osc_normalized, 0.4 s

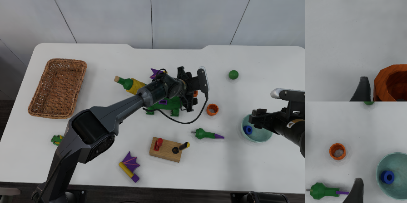R 240 -328 271, 61 -2 -79, -9 -99 -4, 74. L 396 -133 143, 38 -48 -79, -93 -19 -33, 70. Camera -3 -1 855, 44 3 -90, 1 -100 -3

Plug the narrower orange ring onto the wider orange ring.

[0.214, 0.129, -0.241, -0.055, 0.180, 0.337, -0.37, -0.073, 0.104, 0.132, 0.001, 0.004, 0.003, -0.42]
